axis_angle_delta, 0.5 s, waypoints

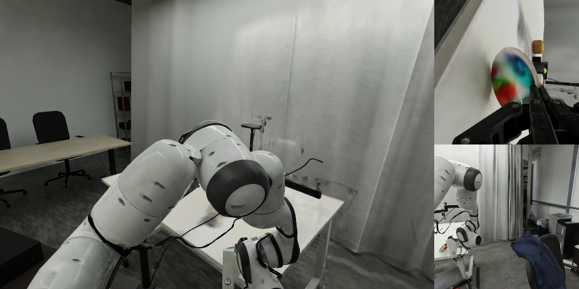R 527 -166 77, 82 51 -28, 27 9 96, 4. Camera -262 -370 722, 91 34 -25, 35 -94 0

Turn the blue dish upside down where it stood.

position: -0.4 0.1 1.3; rotation: -0.62 -0.72 0.32 3.9; gripper: 0.0
